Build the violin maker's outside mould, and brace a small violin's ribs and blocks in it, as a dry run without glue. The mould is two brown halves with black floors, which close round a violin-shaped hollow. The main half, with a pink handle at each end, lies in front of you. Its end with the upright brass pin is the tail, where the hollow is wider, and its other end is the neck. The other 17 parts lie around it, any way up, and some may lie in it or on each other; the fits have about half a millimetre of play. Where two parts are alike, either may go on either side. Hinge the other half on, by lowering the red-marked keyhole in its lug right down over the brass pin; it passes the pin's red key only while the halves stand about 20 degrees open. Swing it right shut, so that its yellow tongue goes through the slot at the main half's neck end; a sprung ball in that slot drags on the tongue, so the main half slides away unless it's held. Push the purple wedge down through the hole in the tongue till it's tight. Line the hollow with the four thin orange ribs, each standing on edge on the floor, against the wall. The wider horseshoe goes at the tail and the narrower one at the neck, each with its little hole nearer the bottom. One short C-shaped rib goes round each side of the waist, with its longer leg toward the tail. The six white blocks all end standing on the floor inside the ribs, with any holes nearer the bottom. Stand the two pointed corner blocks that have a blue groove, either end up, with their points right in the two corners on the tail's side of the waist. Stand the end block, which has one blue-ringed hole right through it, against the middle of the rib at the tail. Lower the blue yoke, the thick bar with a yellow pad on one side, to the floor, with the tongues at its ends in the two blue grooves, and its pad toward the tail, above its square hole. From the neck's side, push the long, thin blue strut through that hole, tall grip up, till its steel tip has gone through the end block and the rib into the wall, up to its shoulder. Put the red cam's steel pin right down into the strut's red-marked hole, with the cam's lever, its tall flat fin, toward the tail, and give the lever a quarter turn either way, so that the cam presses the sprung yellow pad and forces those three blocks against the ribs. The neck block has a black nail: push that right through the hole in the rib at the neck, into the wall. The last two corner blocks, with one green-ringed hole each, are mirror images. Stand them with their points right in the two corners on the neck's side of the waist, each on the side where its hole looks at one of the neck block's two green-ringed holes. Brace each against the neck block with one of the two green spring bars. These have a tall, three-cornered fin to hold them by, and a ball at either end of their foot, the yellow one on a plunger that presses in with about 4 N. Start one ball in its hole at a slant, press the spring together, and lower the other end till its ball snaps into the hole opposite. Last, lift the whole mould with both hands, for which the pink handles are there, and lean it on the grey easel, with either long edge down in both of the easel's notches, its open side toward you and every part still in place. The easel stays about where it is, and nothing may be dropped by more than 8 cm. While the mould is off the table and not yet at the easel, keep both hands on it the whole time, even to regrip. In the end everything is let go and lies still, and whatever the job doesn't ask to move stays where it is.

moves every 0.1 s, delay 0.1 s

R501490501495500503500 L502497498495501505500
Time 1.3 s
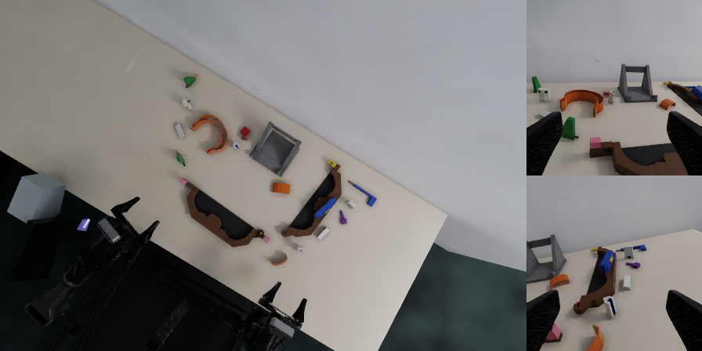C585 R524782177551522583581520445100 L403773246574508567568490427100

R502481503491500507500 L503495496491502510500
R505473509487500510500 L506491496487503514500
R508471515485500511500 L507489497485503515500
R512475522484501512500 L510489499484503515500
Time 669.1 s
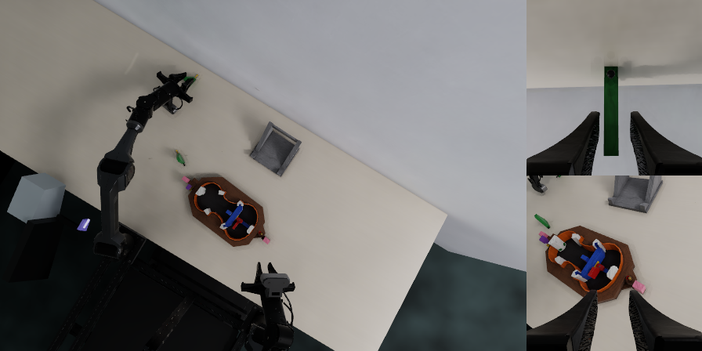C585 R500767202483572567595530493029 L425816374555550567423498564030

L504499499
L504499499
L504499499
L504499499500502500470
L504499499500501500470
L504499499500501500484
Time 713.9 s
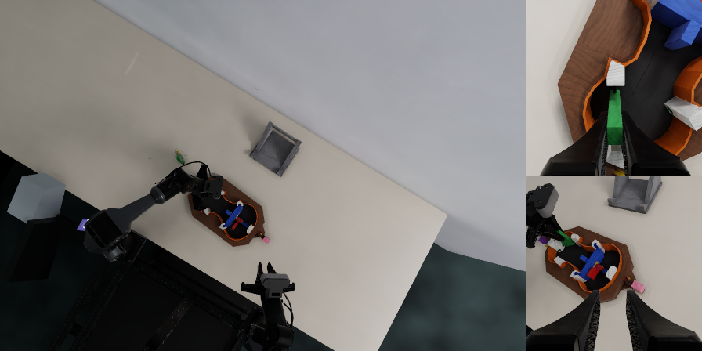C585 R500767202483572568595529493024 L448814263521597490484493402011

L500503500503500505490
L500503500503500505490
L500503500503501505490
L500503500502501505490
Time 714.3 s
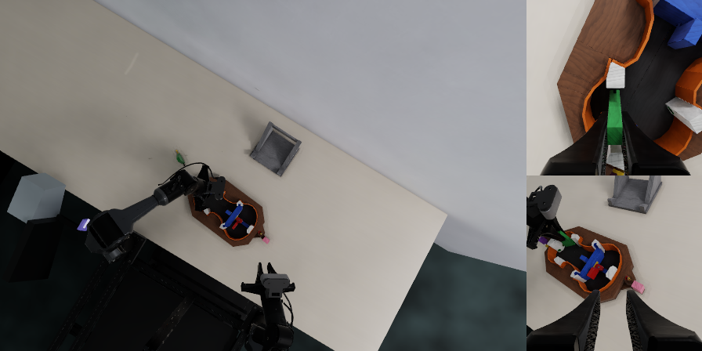C585 R500767202483572568595529493024 L448814263516598493484495401011

L500503500502501505490
L500503500503501505490
L500503499503501505490
L501503499503501505490
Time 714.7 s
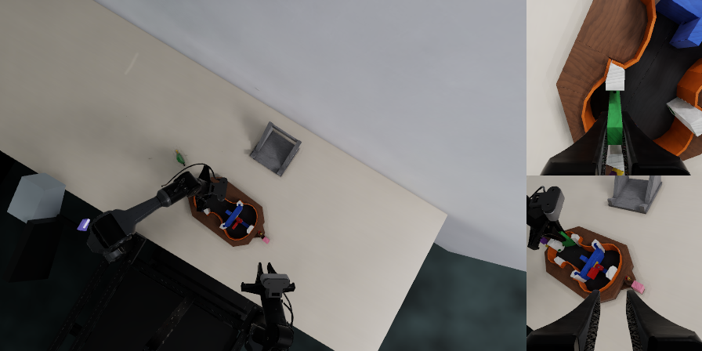C585 R500767202483572568595529493024 L448814263512599495485497401011

L501503500503501506490
L501503500503501506490
L501503500502501506490
L501503500502501507490
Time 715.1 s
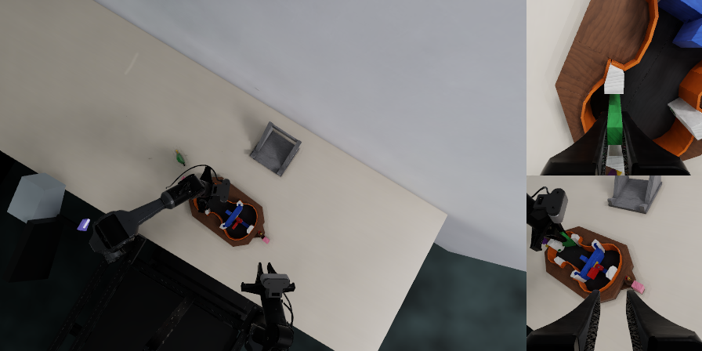C585 R500767202483572568595529493024 L449815262507600498485499401011

L501503500501501506490
L501503500501501506490
L502503500501501504490
L502503500501501503490
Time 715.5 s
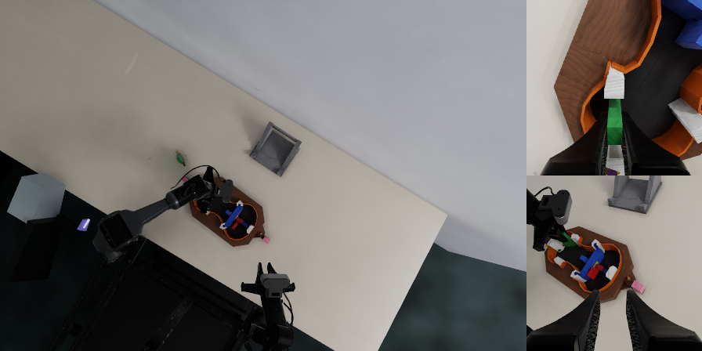C585 R500767202483572568595529493024 L449815262502600498485499401011

L501505499500501503490
L500508498500501503490
L496510498499501504490
L494512497499501505490
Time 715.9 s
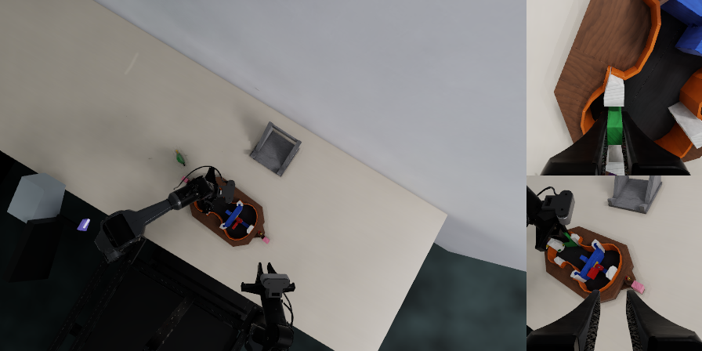C585 R500767202483572568595529493024 L450816262501600499485499401011

L494512498499501505490
L493514497498501505490
L491516496498501506490
L491517496498501506490
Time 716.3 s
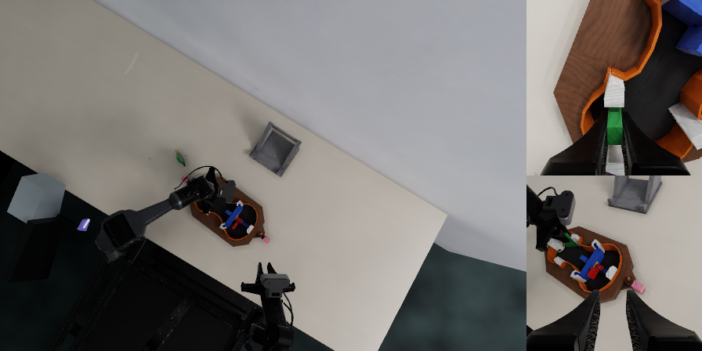C585 R500767202483572568595529493024 L450816262500600499485499401011

L492516496498501505490
L491516496498501505490
L491516496498501505490
L492516496498501505490
L493513497498501504490
L494511497498501504490
L495510498499501503490
L496507498499502503490
L497505498500502502490
L498504499
L498503499
L498503500
L498504500
L498504499
L498504499
L498503500
L497503500
L497504500
L498504500
L498504499
L498504499
L498503499
L498504500
L497504500
L498503500
L498504499
L498504499
L498504500
L498503500
L498504500
L498504500
L498504500
L498504499
L498504499
L497503500
L497503500
L499502500500500500490
L500500500
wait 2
L500501499500501500519
L500501499500501500519
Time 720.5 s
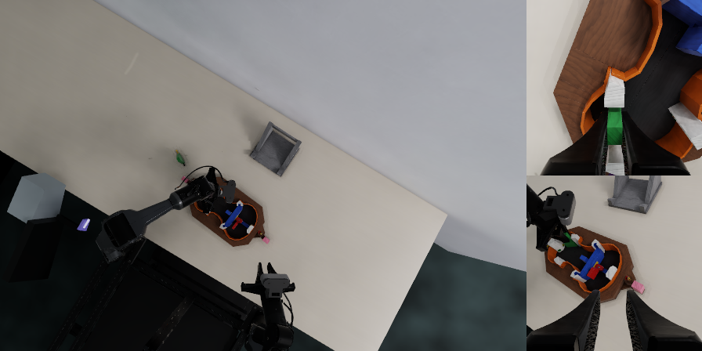C585 R500767202483572568595529493024 L450816262499600499485499401012

L500501500500500500515
hold
hold
hold
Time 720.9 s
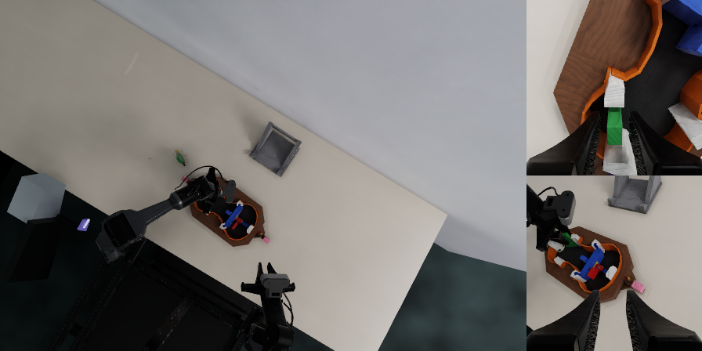C585 R500767202483572568595529493024 L450816262499600499485499401028

hold
L500498499
L500496500
L500491501
L499487501
L499481501
L499477500
L499478501
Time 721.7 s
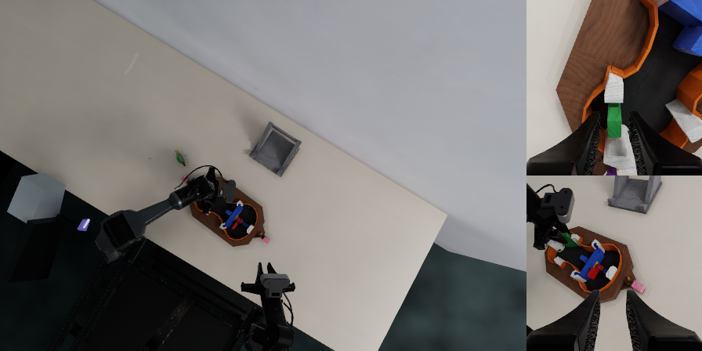C585 R500767202483572568595529493024 L450813262499600498485498401028

L499480501
L496484505501492499500
L492485509502485499500
L490487512503478499500
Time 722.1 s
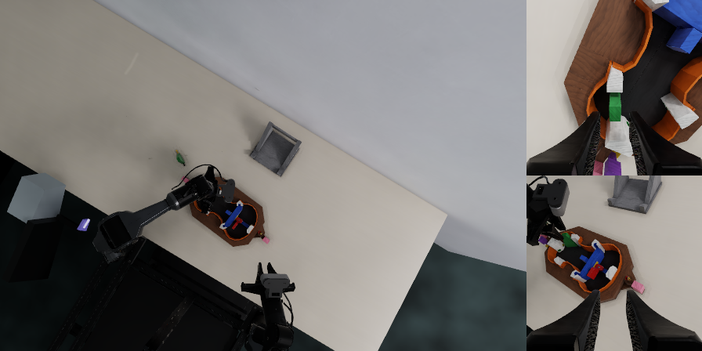C585 R500767202483572568595529493024 L450808263499600499488499401028

L489489514503475499500
L488492513502474499500
L487494513501474499500
L486495512501474500500
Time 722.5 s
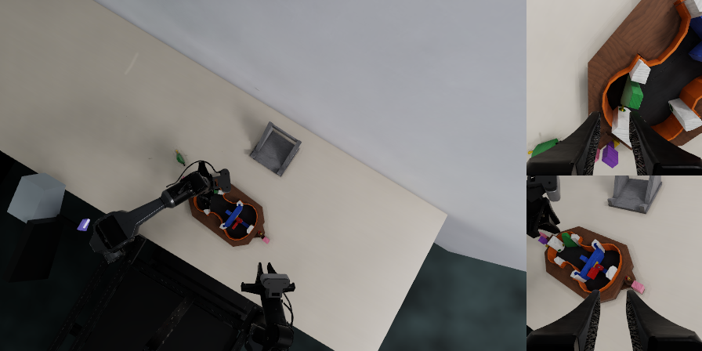C585 R500767202483572568595529493024 L448805267500600502514502401028

L485495511502474500500
L485496511502474500500
L485496511502474499500
L485496511502474499500
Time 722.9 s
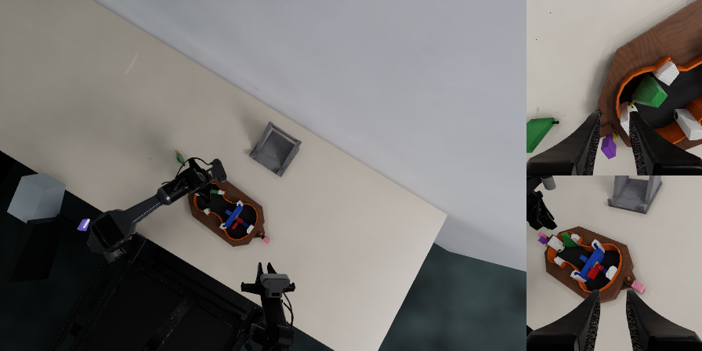C585 R500767202483572568595529493024 L444804271500600504541504409028

L485496511502474499500
L485496511502474499500
L486497511502474499500
L486497511502474498500
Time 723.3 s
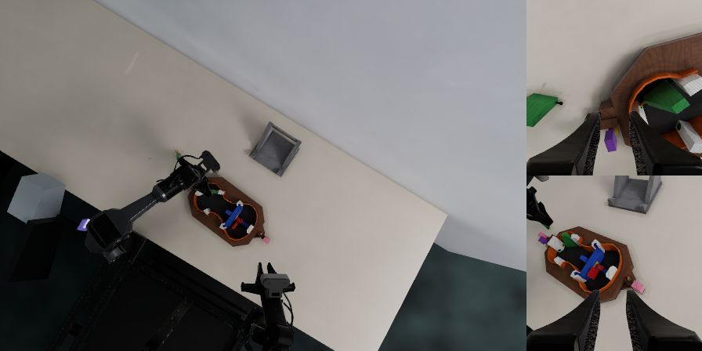C585 R500767202483572568595529493024 L439803275498600506565505424028

L486497511502474498500
L485497511502474498500
L486497511503474498500
L486497511503474498500
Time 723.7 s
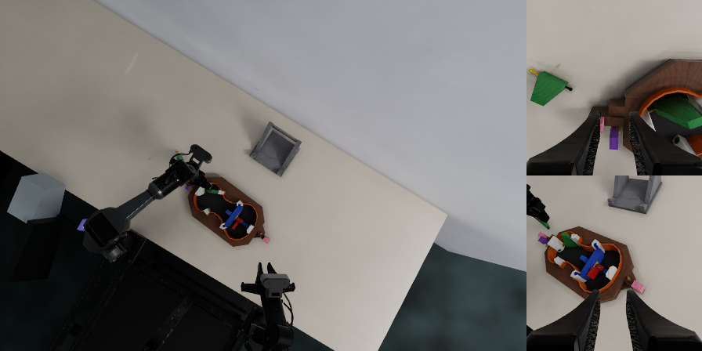C585 R500767202483572568595529493024 L435803278497600507583506445028

L486498512504474497500
L486498512504474497500
L487498512504474497500
L487498512504474497500
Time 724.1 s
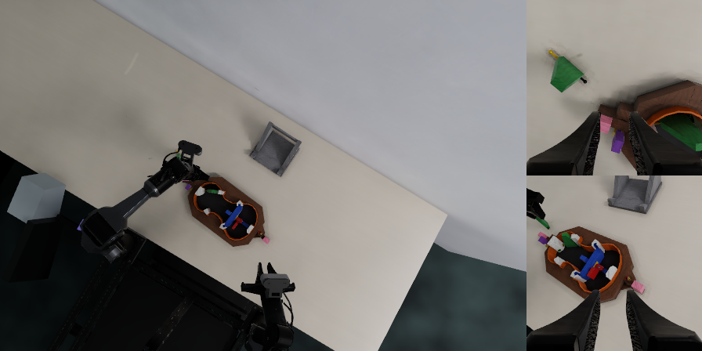C585 R500767202483572568595529493024 L430803282496600509595506471028

L486499511504474497500
L486499511504474497500
L486499511504474497500
L486500511504474497500
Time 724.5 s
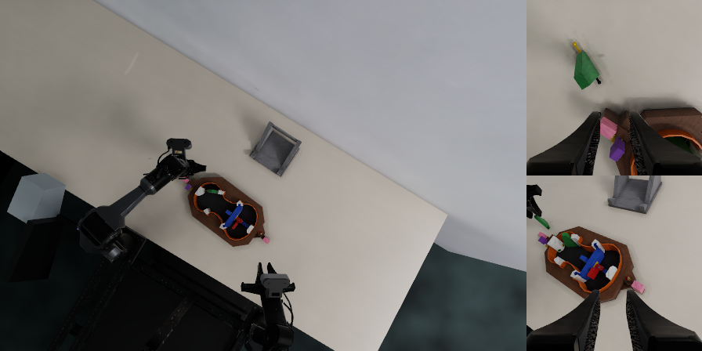C585 R500767202483572568595529493024 L426803285495599511600506499028

L485501511504475497500
L485502510504475496500
L487502510504477497500
L490501508504482497500
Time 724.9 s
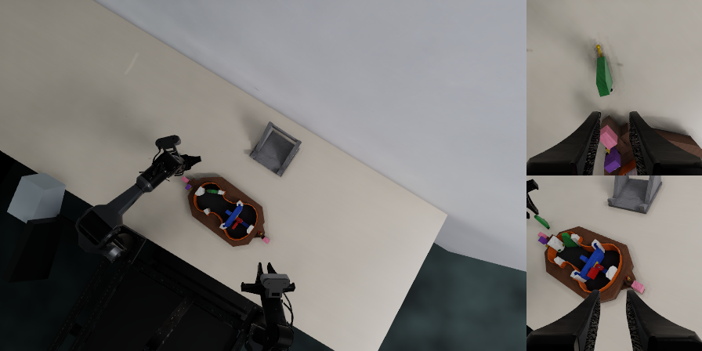C585 R500767202483572568595529493024 L422803287493599512597504523028

L492502506503487498500
L493505505502490498500
L494505505502491498500
L494506505502492498500
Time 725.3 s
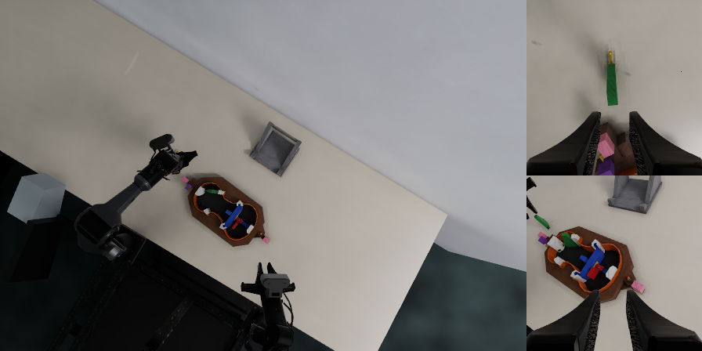C585 R500767202483572568595529493024 L419804289493599513591501540028

L494507504502492499500
L495506503502494499500
L497504502501496500500
L498503502
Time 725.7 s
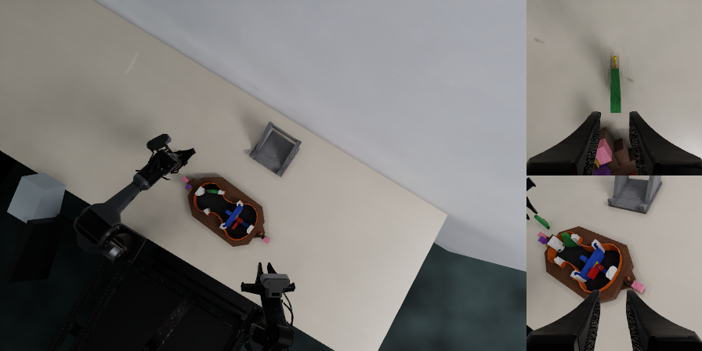C585 R500767202483572568595529493024 L418806290493599514588499547028

L498503501
L499502501
L499502501
L498502501
L498502501
L499503501
L499503501
L498502501
L498502501
L499503501
L499502501
L499502501
L499502501
L498503501
L498502501
L499502501
L499502501
L499502501
L499502501
L499502501
L499502501
hold
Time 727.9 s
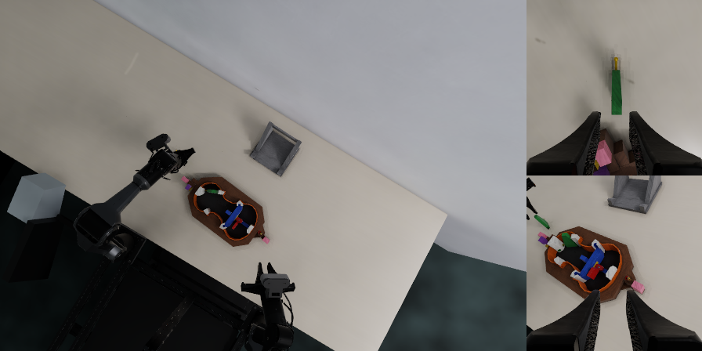C585 R500767202483572568595529493024 L418806290493599515588499548028

hold
hold
hold
hold
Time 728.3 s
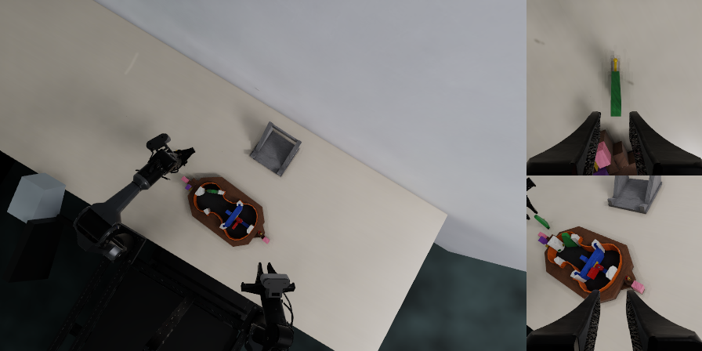C585 R500767202483572568595529493024 L417806291493599515588499548028

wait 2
L500508502
L500515504
L500514503
L500514503
L500513503
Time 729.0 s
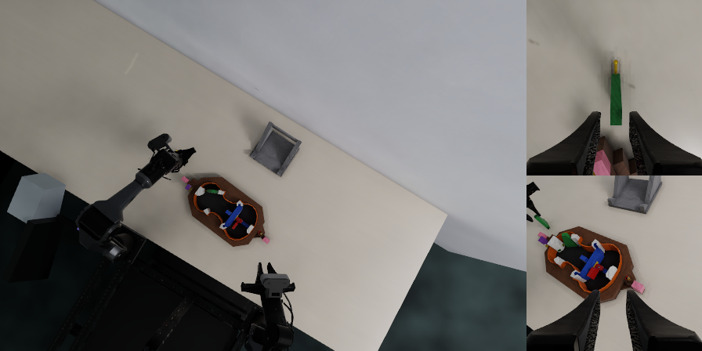C585 R500767202483572568595529493024 L417810291493599514588500548028

L499512503
L499510502
L500509502
L500508502
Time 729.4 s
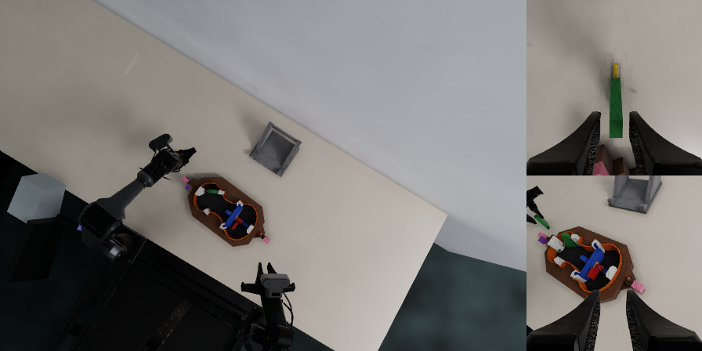C585 R500767202483572568595529493024 L417814292493599514588499548028

L500507502
L500507501
L500507501
L500505501
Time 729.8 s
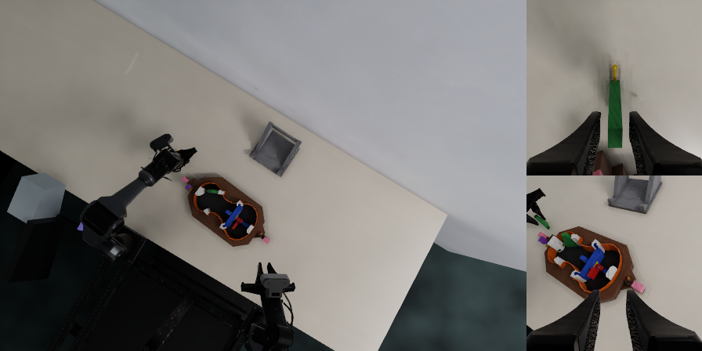C585 R500767202483572568595529493024 L417817292493599515588499548028

L500502501
hold
hold
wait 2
L500500500501500499472
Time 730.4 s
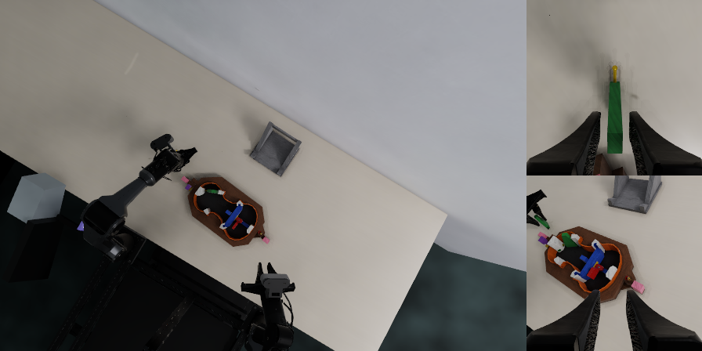C585 R500767202483572568595529493024 L417818293493599515588499548028

L500500500501500499472
L500500500501500500485
L500499500500500500490
L500499500500500500491
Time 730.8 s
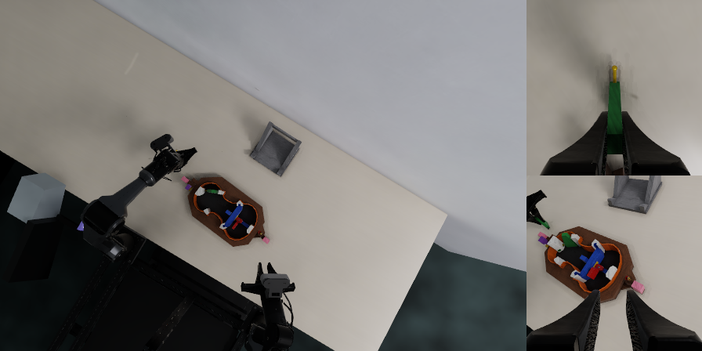C585 R500767202483572568595529493024 L417818293493599515587499548011

L500499500500501500490
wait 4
L501490499500500499490
L502482498500499499490
L507467488497498494490
L512454479494496489490
L519450466491495483490
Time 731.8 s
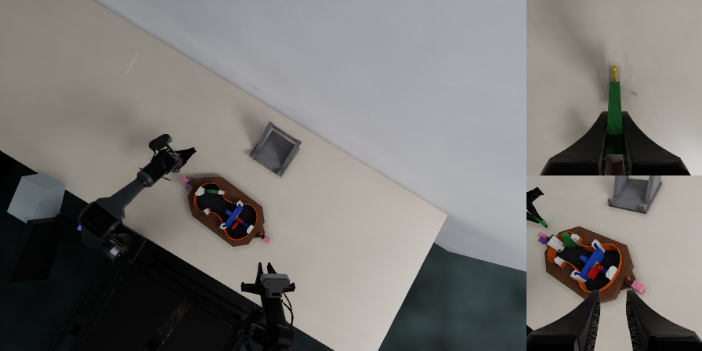C585 R500767202483572568595529493024 L417813291495599514587497549011

L523452457488495480490
L524460455487497480490
L522468455487499481490
L517477462489500485490
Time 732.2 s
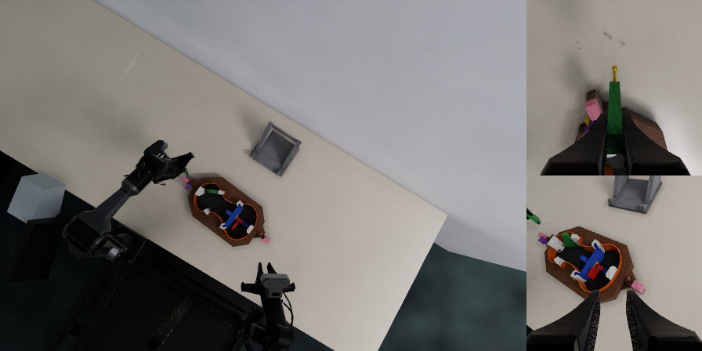C585 R500767202483572568595529493024 L424799280515599505582485555011

L517480463489500484490
L519480461488500483490
L516483467490501485490
L518485465489501484490
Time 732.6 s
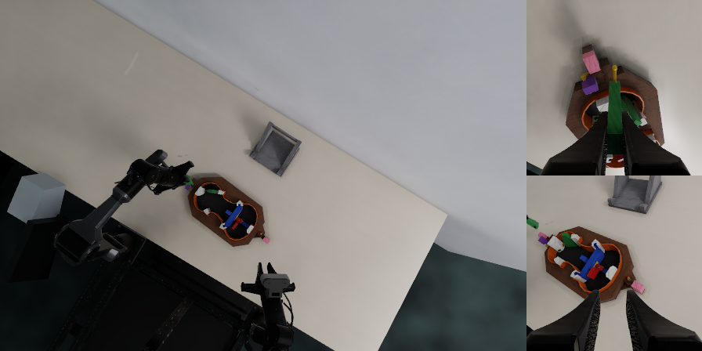C585 R500767202483572568595529493024 L429793270531595494579478558011

L520486464488502482490
L516489471490501486490
L515498475491501487490
L512505479491501489490
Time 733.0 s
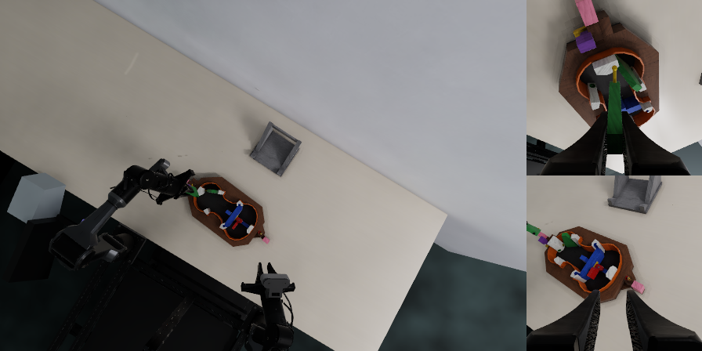C585 R500767202483572568595529493024 L434791260545588484575473560011

L511509481492502489490
L511507486494501490490
L508509492496500493490
L505509495497500496490
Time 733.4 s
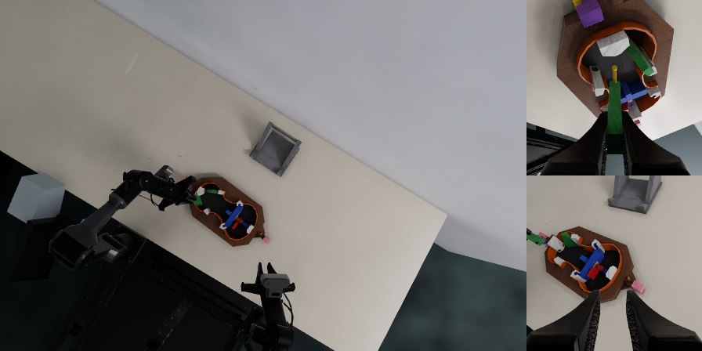C585 R500767202483572568595529493024 L436794254552582476574471561011

L503509497497500498490
L503508498497500498490
L503508498
L503508498
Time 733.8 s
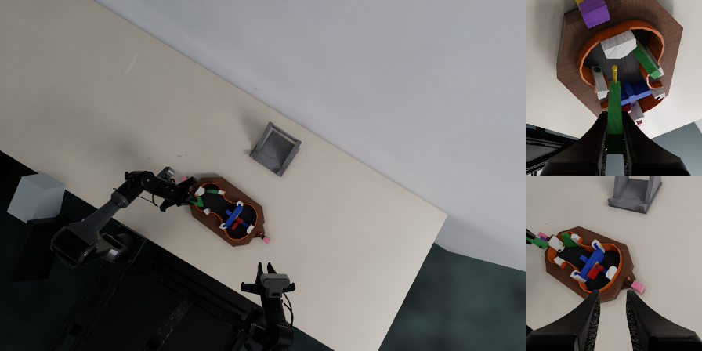C585 R500767202483572568595529493024 L436797253553580473574471561011

L503508498498500499490
L503505499
L503502499
L503500498
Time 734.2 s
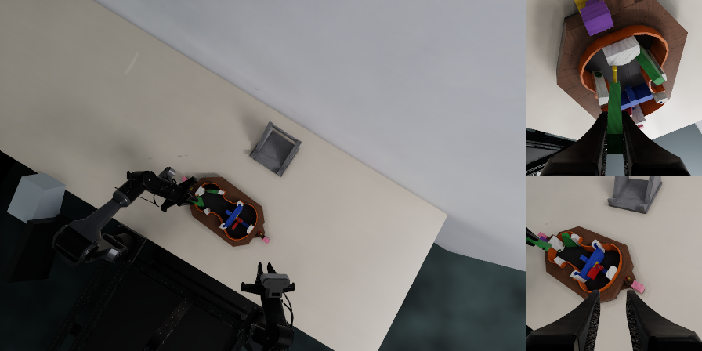C585 R500767202483572568595529493024 L436800253554580473574471561011

L502500499
L502500499
L502500499
L503500498
L503500498
L502500499
L502499499
L502499499
L502499499
L502499499
L502499499
L502499499
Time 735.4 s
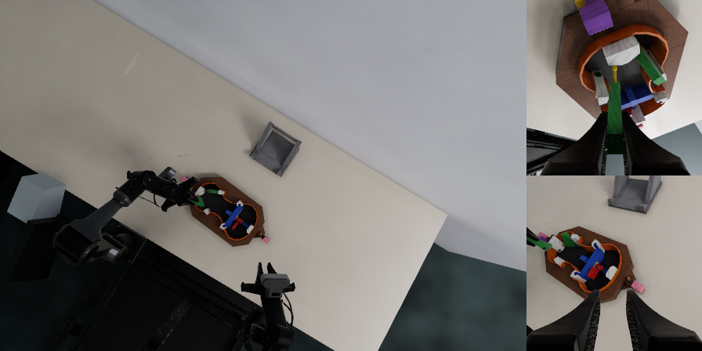C585 R500767202483572568595529493024 L437800253554580473573471562011

hold
hold
hold
hold
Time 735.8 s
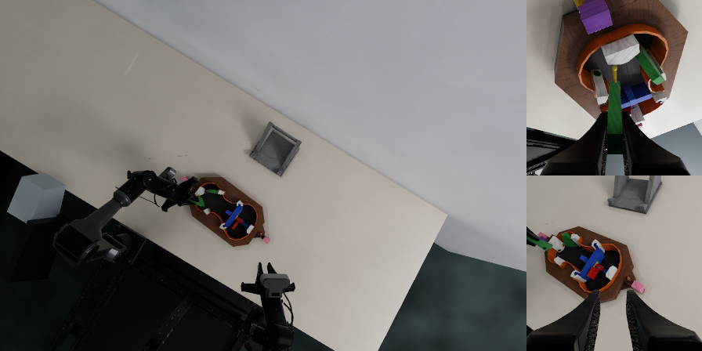C585 R500767202483572568595529493024 L437800253554579473573471562011

L500500498
L500501498
L500501498
hold
L499501499
L499501499
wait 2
L500503499
L500506499
L500508499
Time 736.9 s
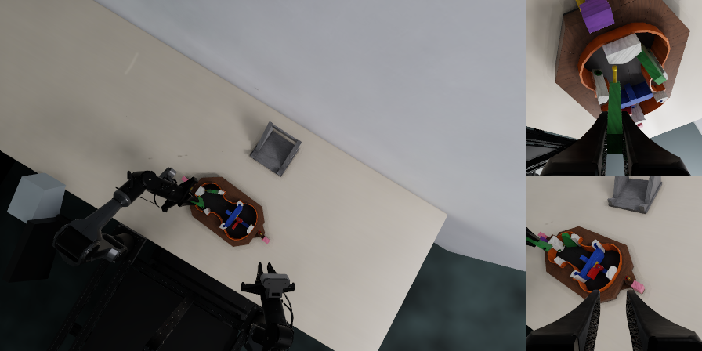C585 R500767202483572568595529493024 L437800252554579472573471562011

L501510500
L501509501
L501509501
L501509501
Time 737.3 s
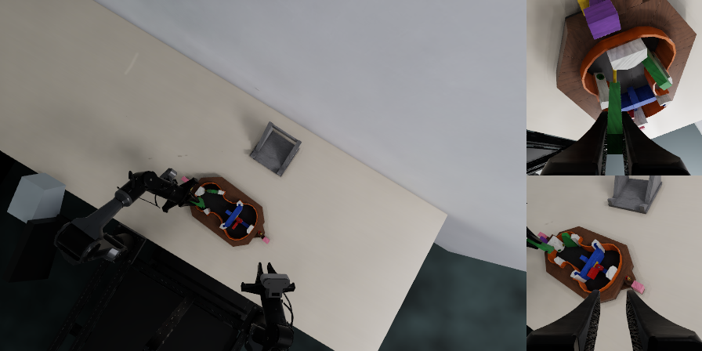C585 R500767202483572568595529493024 L437803252554579472573472562011

L501509501
L501510501
L501510501
L500509500
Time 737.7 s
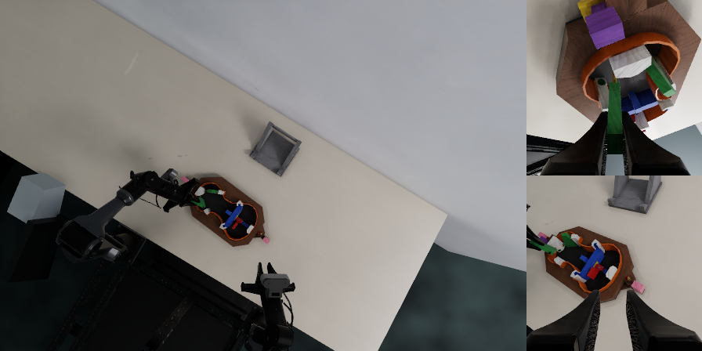C585 R500767202483572568595529493024 L437806252555579472573472562011

L500509500
L501509500
L501508501
L501508501
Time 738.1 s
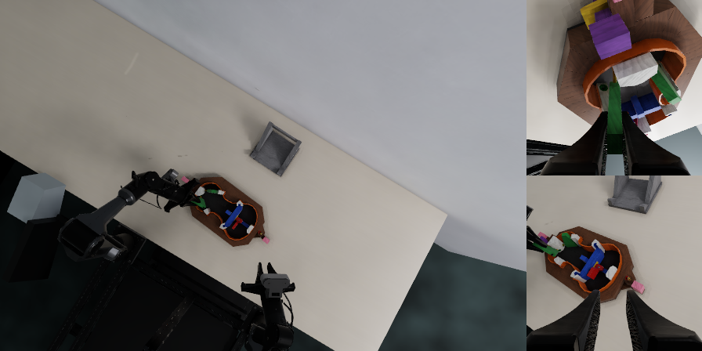C585 R500767202483572568595529493024 L437808252555579472573472562011

L500508501
L500508501
L500507500
L500505501
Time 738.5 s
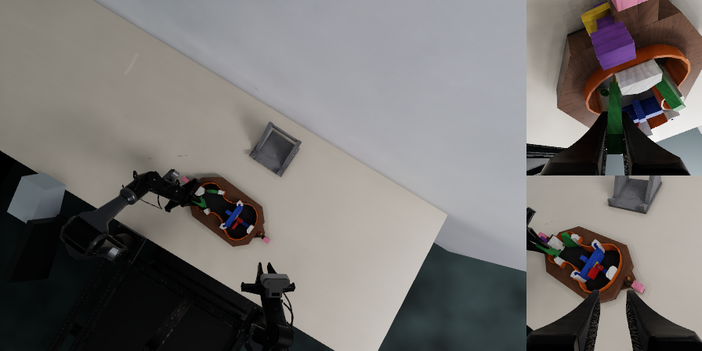C585 R500767202483572568595529493024 L437810252555579472573471562011

L500504501
L501503501
L500502500
hold
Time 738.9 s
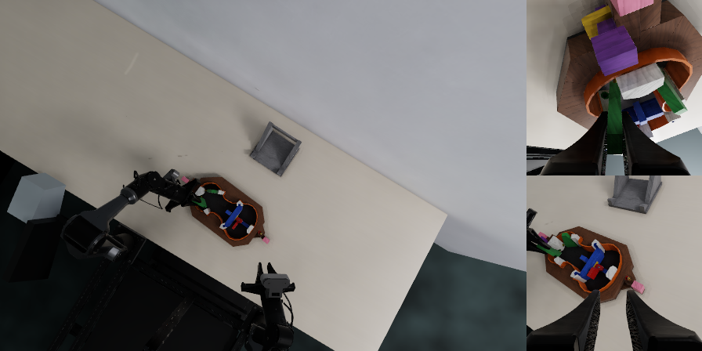C585 R500767202483572568595529493024 L437811252555579472573471562011

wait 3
L501500501
hold
L500500503
L499500505
L498500505
L498499505
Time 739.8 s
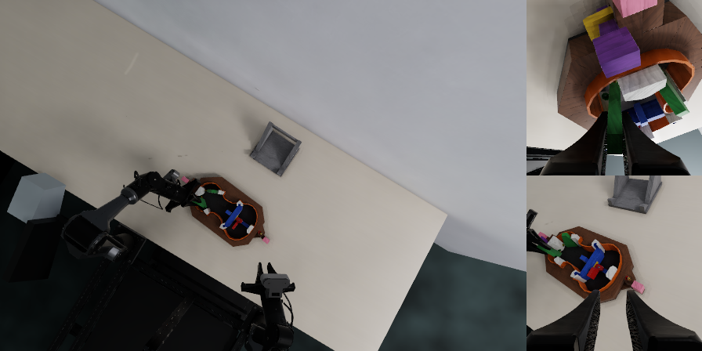C585 R500767202483572568595529493024 L437812252554579472573472562011

L499498505
L500498504
L500499503502501500490
L500499503
L500499504503501501490
L500499504503501501490
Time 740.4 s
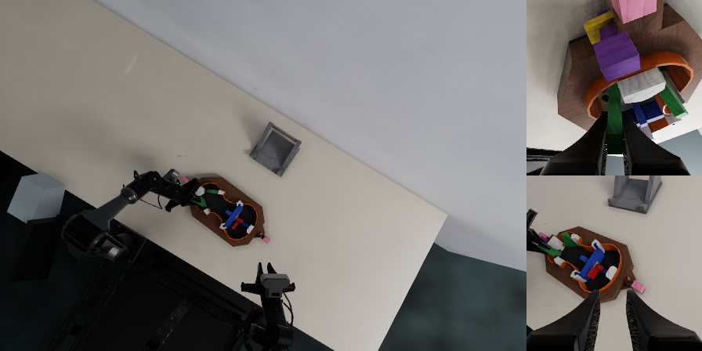C585 R500767202483572568595529493024 L437812252554579473573471562011

L500499504504500502490
L500498503504500502490
L500498503505500502490
L500497503505500501490
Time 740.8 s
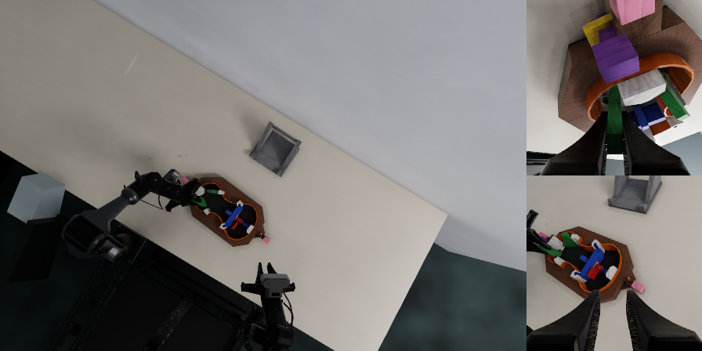C585 R500767202483572568595529493024 L437812252553581474574471561011

L499497503504500501490
L499498503
L499498503
L499498503
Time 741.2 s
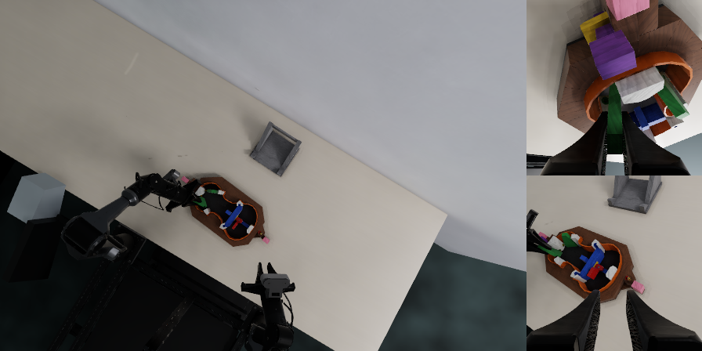C585 R500767202483572568595529493024 L437812252552582475574470560011

L498498503
L498498503
L499498503
L499498503
L499498503
L499498503
L499498503
L499498503
L499499503
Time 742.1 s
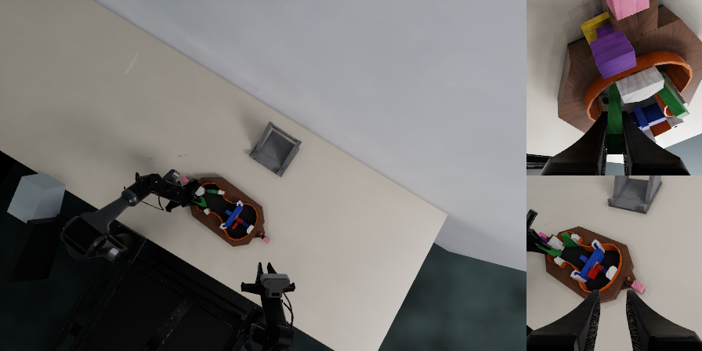C585 R500767202483572568595529493024 L437812252552582476574470560011

L500499502
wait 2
L501498501497499498490
L501498501494499496490
L502498501495499497490
L502499500496500497490
